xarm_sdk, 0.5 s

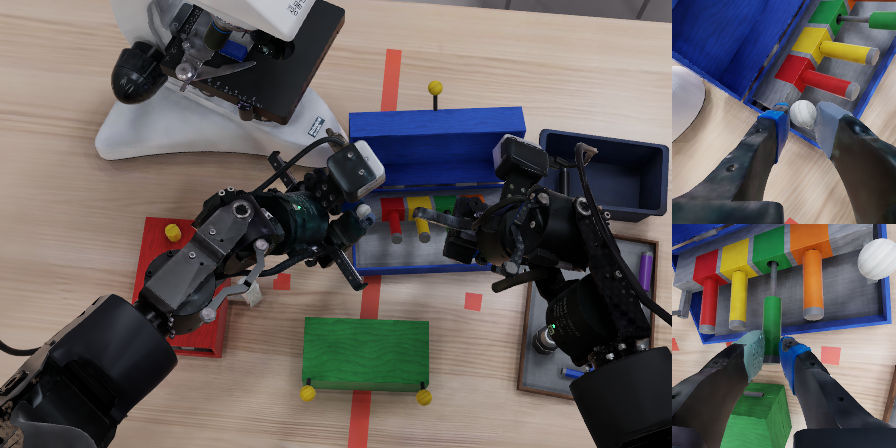R 333 -91 77, 25 29 -93, -10 -94 -32, 12. L 355 14 79, 43 -55 -72, -79 -61 0, 15. Camera 37 13 890, 35 3 -94, 9 -100 0
right.set_servo_cartesian([333.5, -91.2, 77.2, -161.0, -11.7, -10.2])
right.set_gripper_position(108)
left.set_servo_cartesian([355.3, 14.3, 79.3, -179.7, -43.9, -52.3])
left.set_gripper_position(140)

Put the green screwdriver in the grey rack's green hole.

right.set_servo_cartesian([345.6, -89.1, 68.7, -160.8, -11.8, -10.5])
right.set_gripper_position(0)
left.set_servo_cartesian([355.2, 14.3, 79.2, -179.8, -43.9, -52.3])
left.set_gripper_position(38)
